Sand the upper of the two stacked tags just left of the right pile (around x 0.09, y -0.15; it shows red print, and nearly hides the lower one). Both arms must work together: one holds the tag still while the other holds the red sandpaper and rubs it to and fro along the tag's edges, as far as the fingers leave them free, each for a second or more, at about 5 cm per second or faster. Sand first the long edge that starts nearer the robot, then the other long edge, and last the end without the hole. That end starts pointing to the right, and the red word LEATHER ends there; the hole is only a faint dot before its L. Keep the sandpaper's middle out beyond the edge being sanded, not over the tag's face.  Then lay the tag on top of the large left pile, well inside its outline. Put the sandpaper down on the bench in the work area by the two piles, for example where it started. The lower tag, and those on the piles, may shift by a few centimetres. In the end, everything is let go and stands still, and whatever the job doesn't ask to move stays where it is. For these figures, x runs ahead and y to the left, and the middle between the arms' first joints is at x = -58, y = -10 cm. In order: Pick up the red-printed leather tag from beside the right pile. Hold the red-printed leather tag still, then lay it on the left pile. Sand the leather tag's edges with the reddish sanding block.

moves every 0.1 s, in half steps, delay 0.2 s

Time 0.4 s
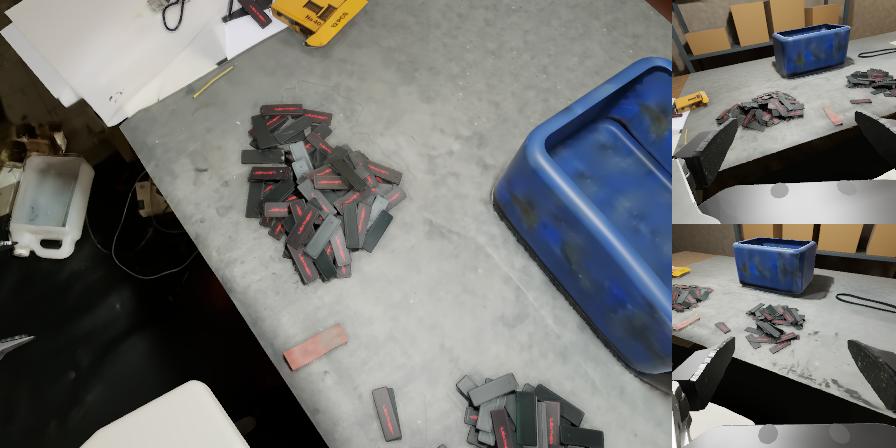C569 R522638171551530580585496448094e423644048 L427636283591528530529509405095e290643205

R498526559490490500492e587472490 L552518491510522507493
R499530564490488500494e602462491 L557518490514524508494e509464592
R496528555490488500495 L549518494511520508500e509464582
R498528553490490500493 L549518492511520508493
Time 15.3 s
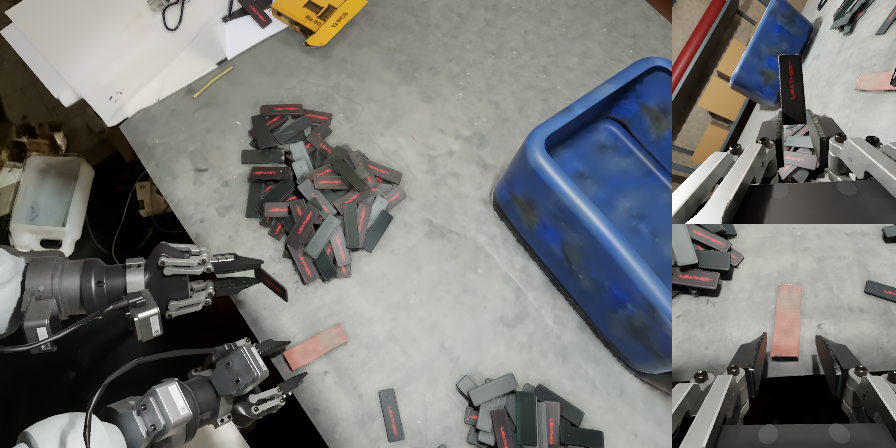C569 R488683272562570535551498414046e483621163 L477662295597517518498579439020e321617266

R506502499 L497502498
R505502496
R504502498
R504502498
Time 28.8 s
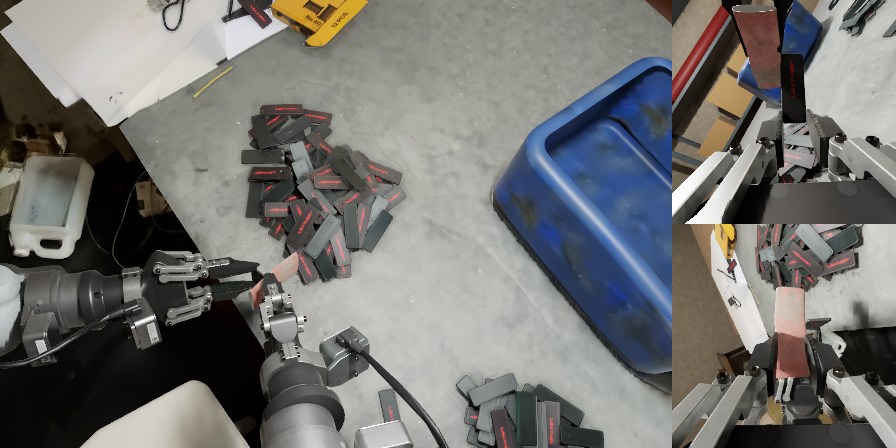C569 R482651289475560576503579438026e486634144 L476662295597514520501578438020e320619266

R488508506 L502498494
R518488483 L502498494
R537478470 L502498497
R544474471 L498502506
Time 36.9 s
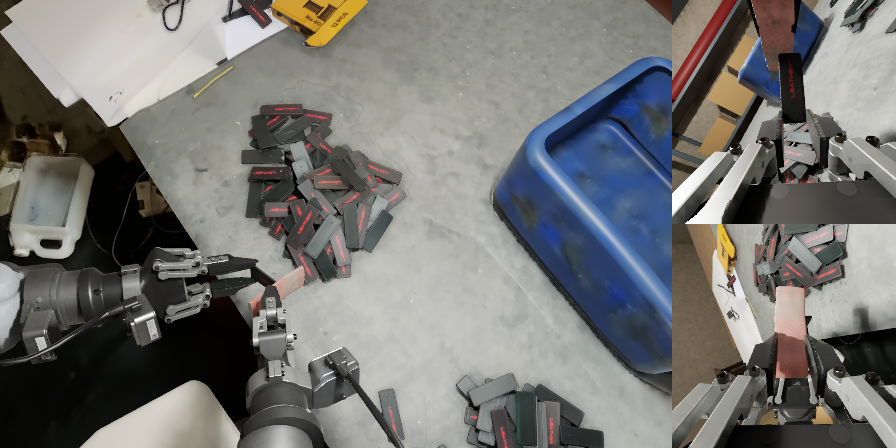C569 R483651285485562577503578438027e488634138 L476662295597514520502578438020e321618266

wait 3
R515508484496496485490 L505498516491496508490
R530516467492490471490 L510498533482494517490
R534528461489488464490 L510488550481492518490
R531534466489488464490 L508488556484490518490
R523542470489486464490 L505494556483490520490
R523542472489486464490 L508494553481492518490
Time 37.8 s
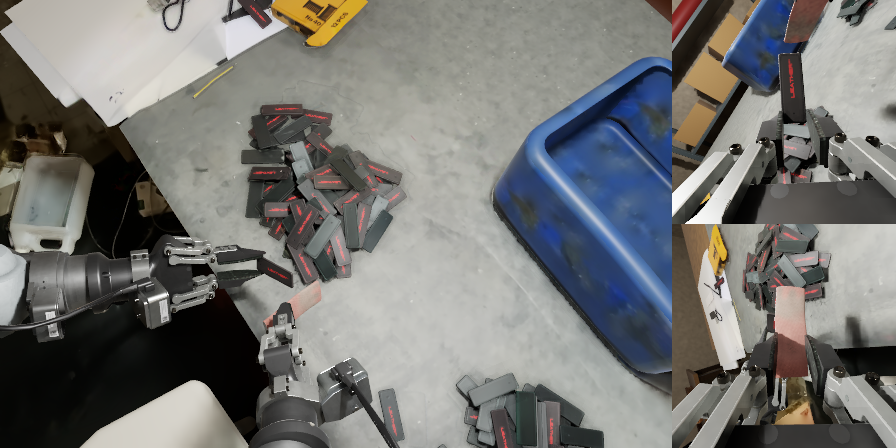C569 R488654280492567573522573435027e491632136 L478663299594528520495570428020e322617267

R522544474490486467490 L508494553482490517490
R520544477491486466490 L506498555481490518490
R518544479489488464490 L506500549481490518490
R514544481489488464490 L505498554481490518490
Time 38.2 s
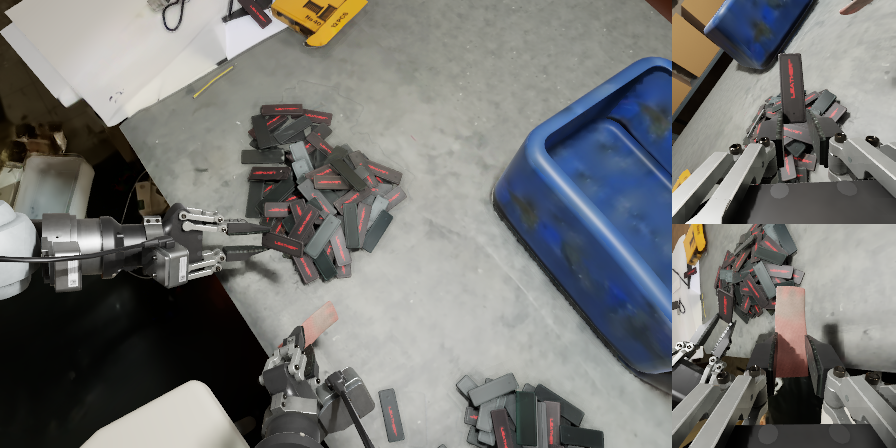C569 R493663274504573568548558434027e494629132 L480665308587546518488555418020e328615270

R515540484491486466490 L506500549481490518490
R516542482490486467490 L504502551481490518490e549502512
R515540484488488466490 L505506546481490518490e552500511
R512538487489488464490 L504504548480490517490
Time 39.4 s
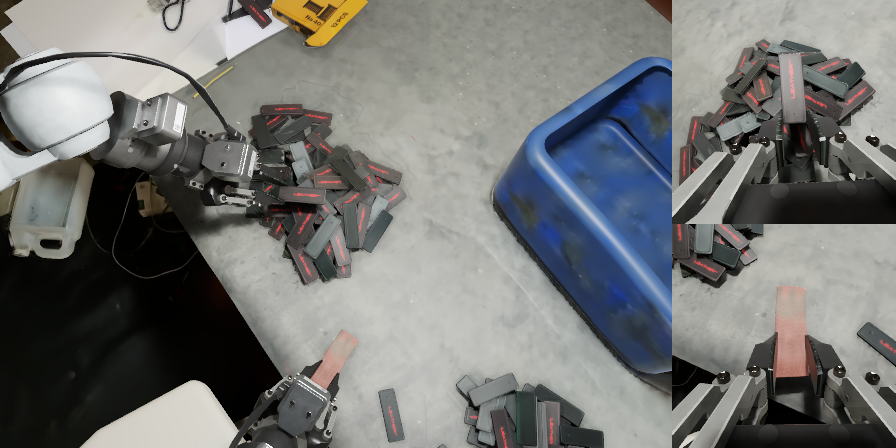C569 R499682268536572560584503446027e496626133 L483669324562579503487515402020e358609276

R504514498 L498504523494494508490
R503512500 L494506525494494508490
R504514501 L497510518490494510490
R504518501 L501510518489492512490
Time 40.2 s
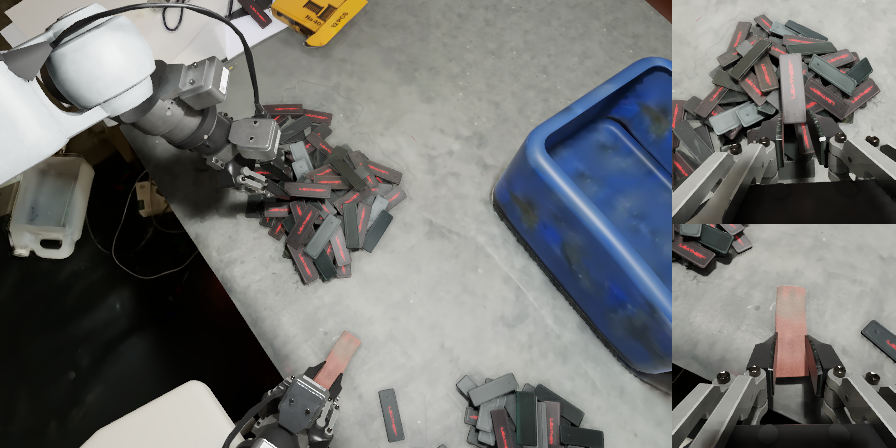C569 R499687269538571560585499447027e496625134 L484673328550586494490499401020e374603275

L498500506
L497500508
L496500505
hold
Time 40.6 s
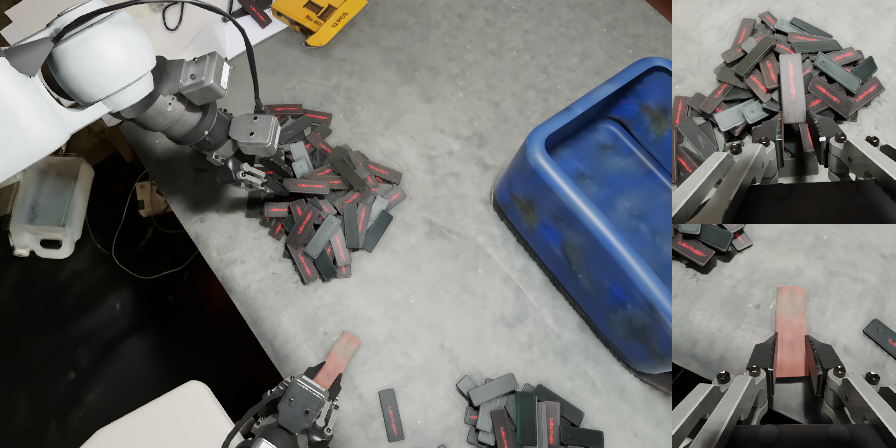C569 R499688269538571560585499447027e496624134 L484673329550587495491499400020e375602275

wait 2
L500506500
L500512500
L500516500
L501516498
L501514498
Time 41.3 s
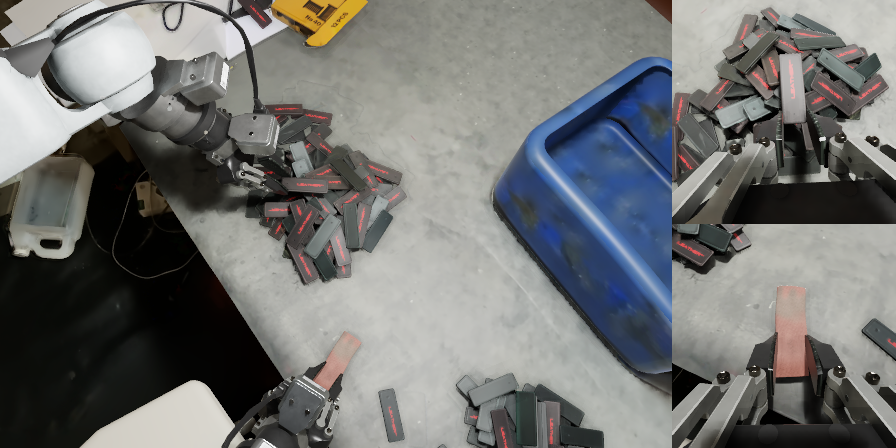C569 R500688269538571560585498447027e496624134 L483674329549587495492499400020e376603275

L501514498
L503514500
L503516500
L501516498
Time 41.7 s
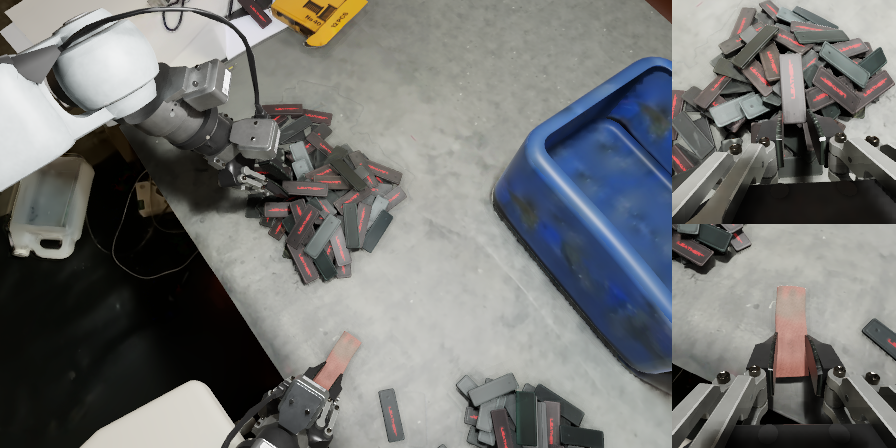C569 R500688269538571560585498447027e496624134 L483677329549587495492499400020e376604275

L498518499
L500500500
L500500500
hold
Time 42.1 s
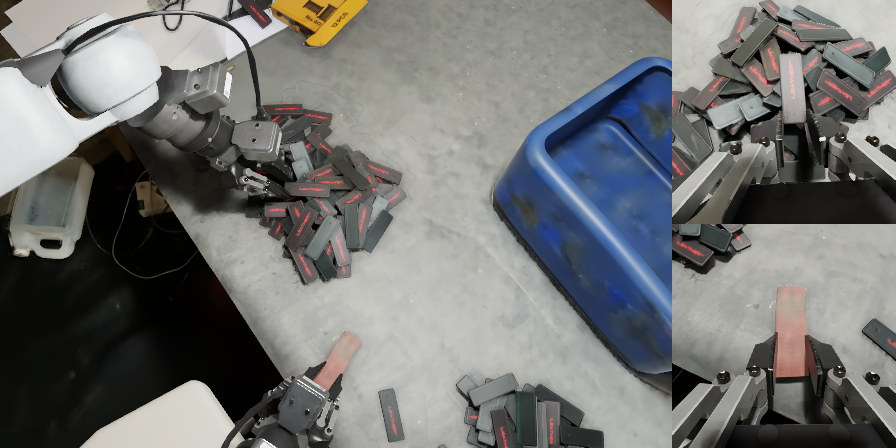C569 R500688269538571560585498447027e496624134 L484678330550586495492499400020e377604274

hold
hold
R500500500500500500519 L500502500501500498514
R500500500500500500519 L500502500501500498514
R500500500500500500517 L498502499500500500512
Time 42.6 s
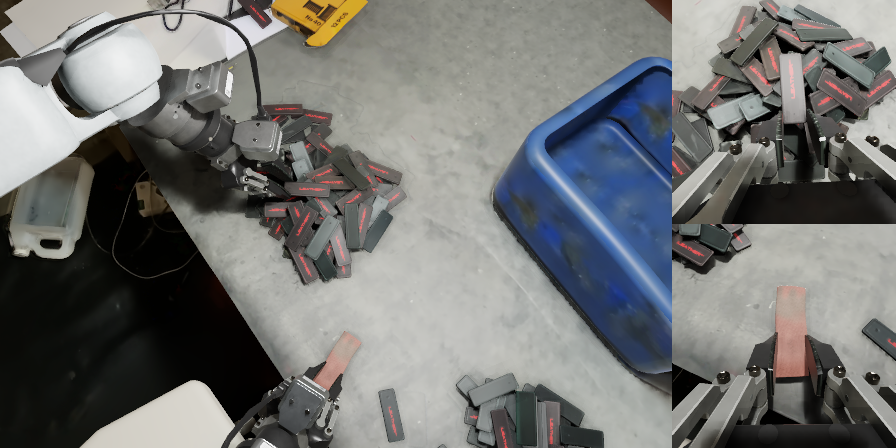C569 R500688269538571560585498447027e496624134 L484678330550587495492499400020e377604274

R500500500500500500506
hold
hold
hold
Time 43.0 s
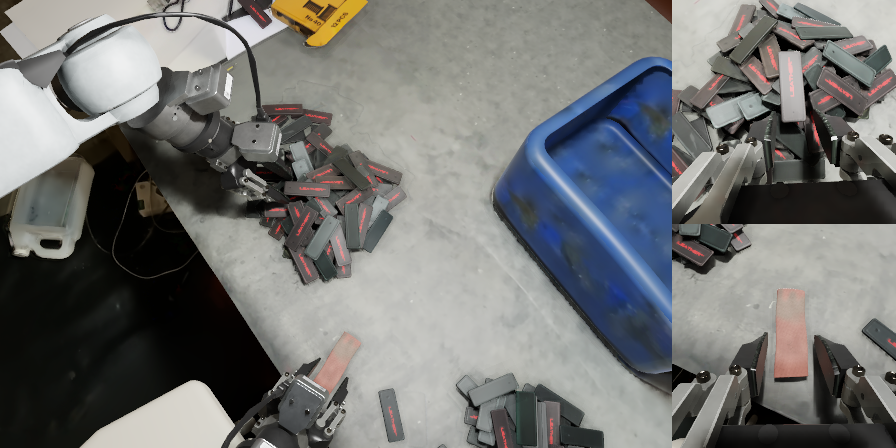C569 R500688269538571560585498447044e496624134 L484678329550587495492500400032e376604275

R498488499 L497484500
R495476496 L494472501
R488450493502498501510 L489448502500500500516
R488434489502500501510 L482434501500502500516
R482430487501500498516 L475426504501502498523
R474434485501498498511 L470428503501500498515
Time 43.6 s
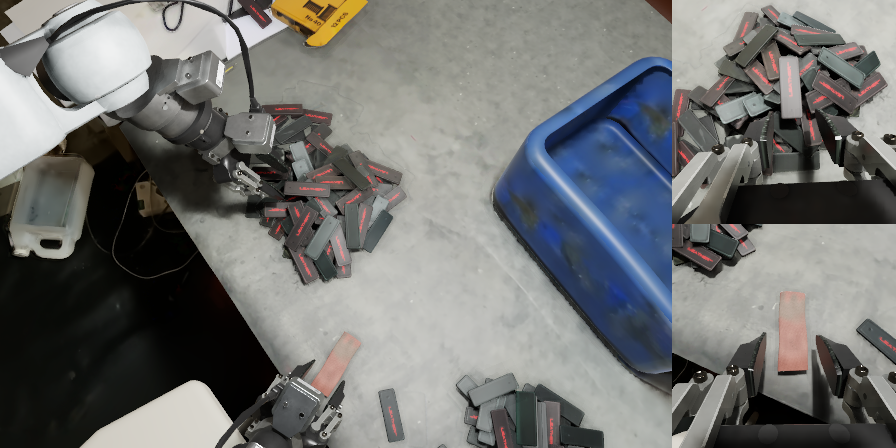C569 R498683267538571559585498447049e497622134 L482671329550587495492499400041e373602276

R481462488502498501507 L483456500500500500509
R495482496 L497482498
R503496500 L501500496
L500504497
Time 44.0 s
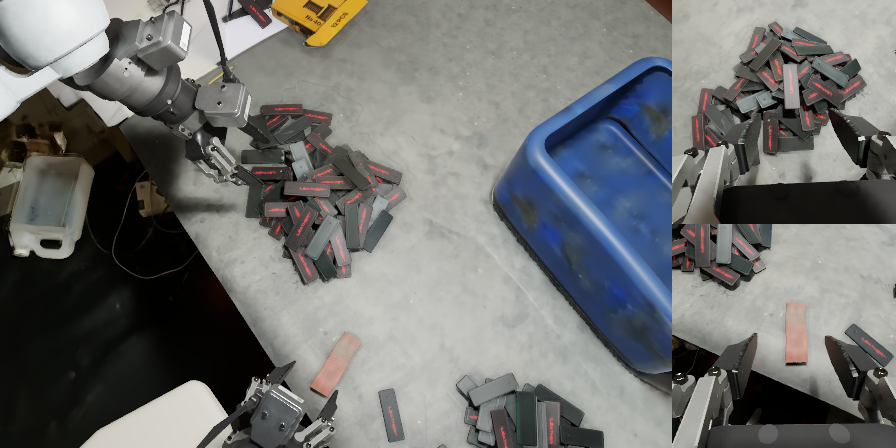C569 R495673265538571560585499447062e499620132 L478660330550586495492499400059e367597278

hold
hold
hold
hold
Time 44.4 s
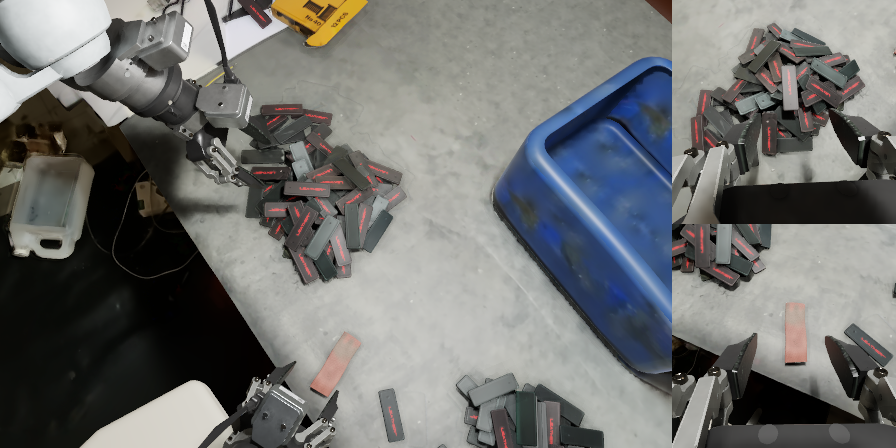C569 R495673265538571560585499447062e499620132 L478660330550586495492499400059e368597278

hold
hold
hold
hold
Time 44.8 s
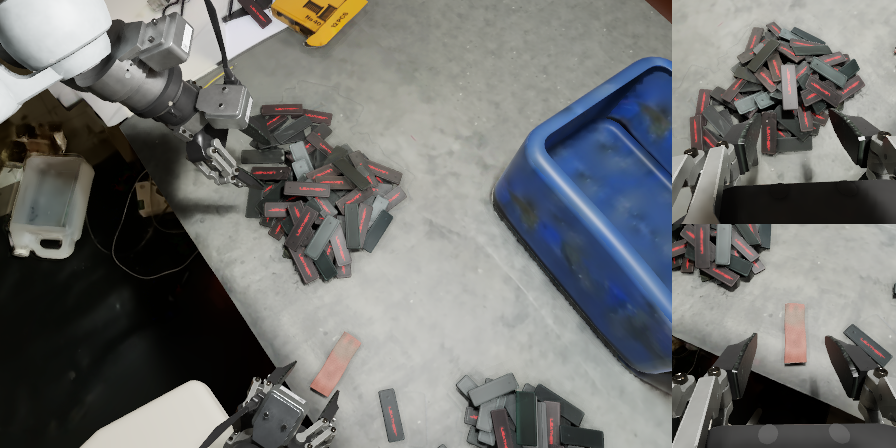C569 R495673265538571560585499447062e499620132 L477660330550586495492499400059e368597278

hold
hold
hold
hold
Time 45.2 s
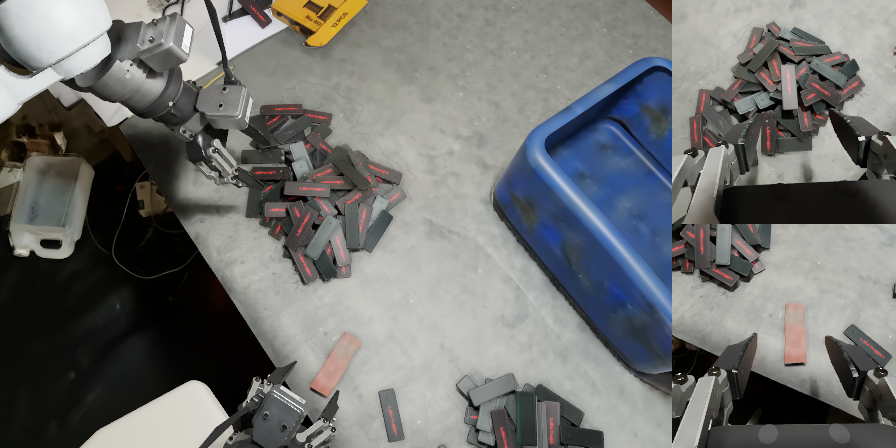C569 R495673265538571560585499447062e499620132 L478660330550586495492499400059e368597278

done
